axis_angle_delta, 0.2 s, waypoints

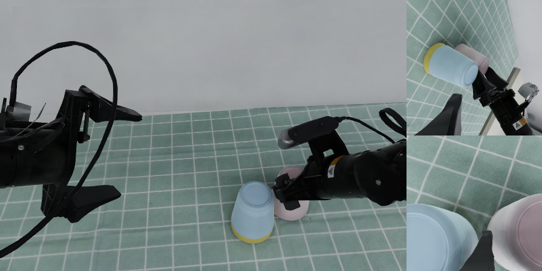R 365 -147 83, 50 21 -84, 39 -92 0, 76. L 299 120 253, 48 -66 -57, 49 -33 81, 100. Camera 29 6 575, 68 2 -74, -1 -100 -3

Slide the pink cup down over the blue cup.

right position: 1.7 0.6 -1.8; rotation: 0.25 -0.91 -0.33 0.6; gripper: 7.6
left position: 0.0 -0.1 0.0; rotation: -0.46 0.19 0.87 0.4; gripper: 10.0
